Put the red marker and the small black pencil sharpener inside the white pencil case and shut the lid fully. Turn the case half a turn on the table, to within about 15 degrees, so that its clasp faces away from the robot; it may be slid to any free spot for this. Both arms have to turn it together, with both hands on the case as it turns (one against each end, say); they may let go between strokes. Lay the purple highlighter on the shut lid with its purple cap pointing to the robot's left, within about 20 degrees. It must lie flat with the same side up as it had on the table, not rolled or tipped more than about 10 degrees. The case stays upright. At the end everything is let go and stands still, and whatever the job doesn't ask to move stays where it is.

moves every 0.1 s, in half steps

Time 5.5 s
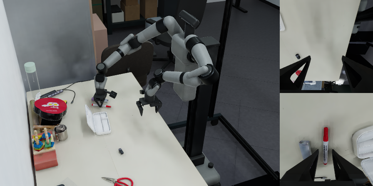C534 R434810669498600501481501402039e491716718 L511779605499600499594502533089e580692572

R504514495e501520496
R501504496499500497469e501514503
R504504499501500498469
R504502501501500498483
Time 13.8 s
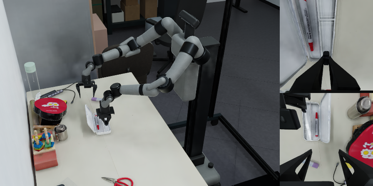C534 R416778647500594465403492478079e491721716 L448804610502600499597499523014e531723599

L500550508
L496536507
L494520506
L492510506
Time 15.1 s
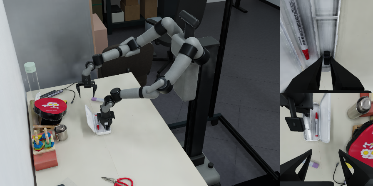C534 R416778647500594465403492478079e491721715 L447811611501600500598499522021e530726602

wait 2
R500502492 L498478499
R503502484 L498456499
R510506449 L510442482501506503500
R517510419 L521440460501512504500
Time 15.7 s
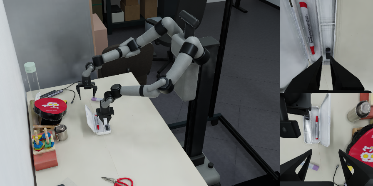C534 R417779641501593465403492478079e491721711 L447802611497600502598502518021e534723597

R523524405 L547464416506524508479
R522534408 L562480387508534513479
R514556448 L571492367510536516493
R508568475 L570494369510536516500
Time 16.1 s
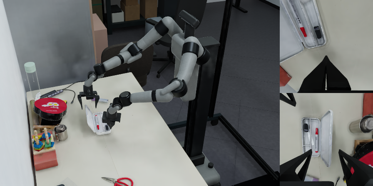C534 R421786626500593464403492477079e492723699 L457797592488599511599512492000e548718581

R513562500 L554494408507528511500
R524550510 L537498440506518506500
R540518513 L516500476505508504500
R550500520 L507502490
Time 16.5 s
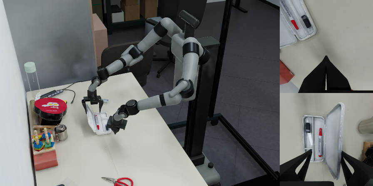C534 R427793626501593465403492477079e493728702 L463796582485598516596518480000e555716577

R559496527e511538573 L503502497
R563504532e516536570
R571528535
R570540532
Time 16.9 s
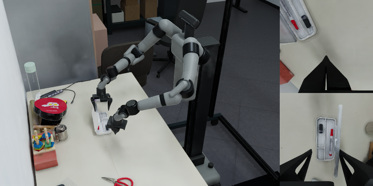C534 R442792630500593464403491477079e496735716 L463796582485598517596518481000e555716577

R556550528
R550558522
R536560518
R526556512
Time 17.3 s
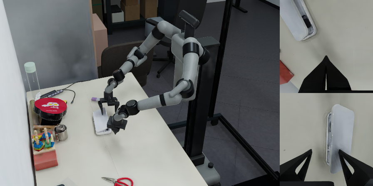C534 R450801632501594465403492477079e499740721 L463796582485597517596518481000e555716577

R510542509
R504532508
R501522504
R499514504
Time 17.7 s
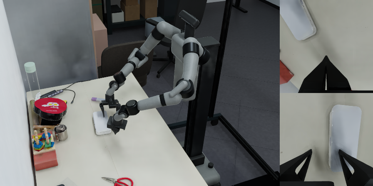C534 R452806633501593464403492478079e501742721 L463796582485598516597518481000e555716577

R499510504
R499510504
R499510504
R499510504
R499510504
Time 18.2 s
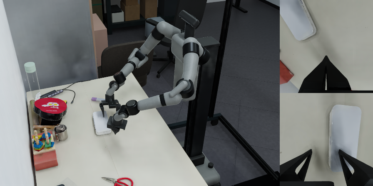C534 R452806633500593464403492478079e501742721 L463796582485598516597518481000e555716577

R501510504
R501508504
R503508503
R503508503
R500496506502496501500
R500484508502492501500
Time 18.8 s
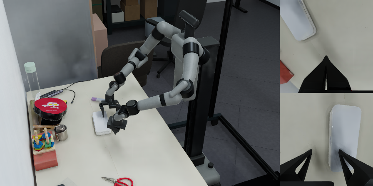C534 R452806633500594465403491476079e501742722 L463796582485598516597518481000e555716577

R488474517504480508460 L495502503500496500500
R478470524503472511460 L491502503502492501500
R465470533503460518460 L479504512504484501500
R456476541504452522460 L468508521508476502500
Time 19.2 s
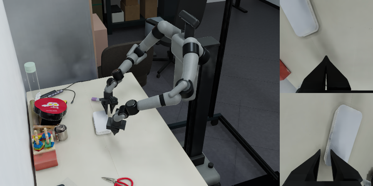C534 R449803638501594466413484453020e499737727 L461797581483597516598518491000e554716577

R450482547506448523471 L455508530509468505500
R450490553507448523490 L448508532511460505500
R447484550505448525500 L444508533513458506500
R446480546505448525500 L443508537513458506500
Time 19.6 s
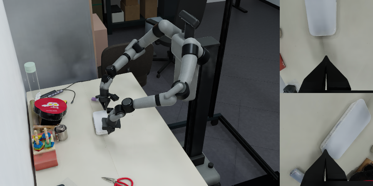C534 R441803648499595470442476423000e497731731 L451799585475596516595521522000e550721581

R450480539504454522500e492486500 L453508531511464505500
R457480531502460520500e493492496 L459506529509472505500
R471486518500472513500 L471504520508480502500
R486490506500482508500 L478502516506486502500
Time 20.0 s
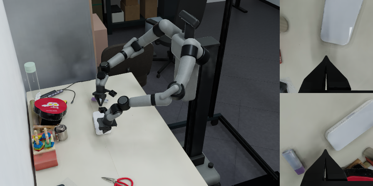C534 R435802655497596473466473410000e496729730 L444800588470594515589522541000e545725585

R489486496498492506500 L488500511504494501500
R487482494 L495500509
R488482492 L496498505
R490484493 L496498505
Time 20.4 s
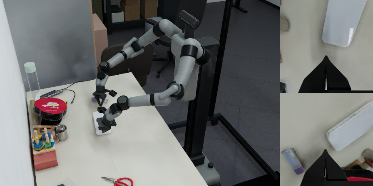C534 R435802655497596473467473409000e496728730 L444800589470594515588521543000e545725586

R492486493 L496498505
R492486493 L498498508
R494488494 L498498506
R495492496 L499500504
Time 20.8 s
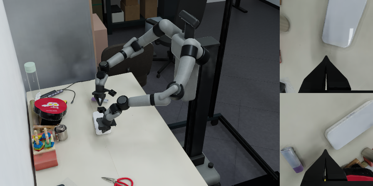C534 R434801655496596472468472410000e496728730 L444800589469594515588522543000e545725586

R499496497 L499498504
hold
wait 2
R501514496 L498516506
R502530494 L495530511
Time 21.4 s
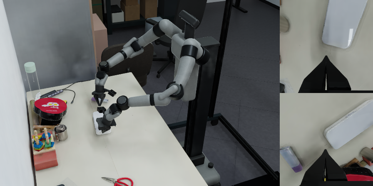C534 R433801655495596472468472410000e496728729 L443800590469594516588521543000e544726586

R509540486 L492542518499502502500
R513546485501500496500 L491542522
R513534477 L490528526
R511518470 L489516530
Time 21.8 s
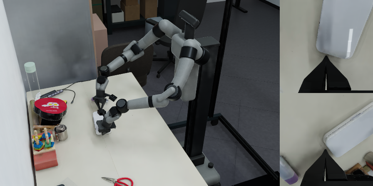C534 R435808652495596473468473409000e496732725 L442809594469594517588521543000e542730590

R508506473 L490506526
R507504479 L493502521
R506502481 L492498518
R507500483 L494500519
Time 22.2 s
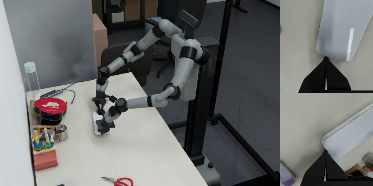C534 R435809649495596473468473409000e496732723 L441809595469594515587522544000e541731591

R517500484500500494500 L497500518
R528502486501502490500 L499500516
R543500482500506485500e508516507 L505500512500506500500
R554500481501508484500 L510500509501506498500
